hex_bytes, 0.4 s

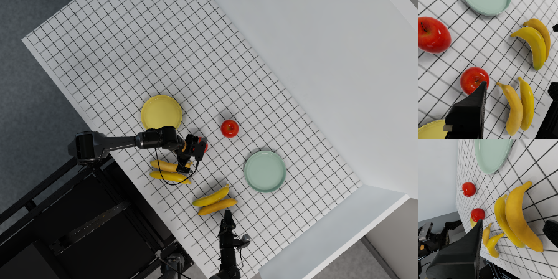R 69 1257 -267, 1 53 85, -10 84 -53, 98. L -62 1212 -27, 35 87 -34, -25 -26 -93, 99. Camera 1368, 0 100 4, 100 0 0

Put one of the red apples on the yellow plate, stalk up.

8008008008008008000057576997EF9A478D869001
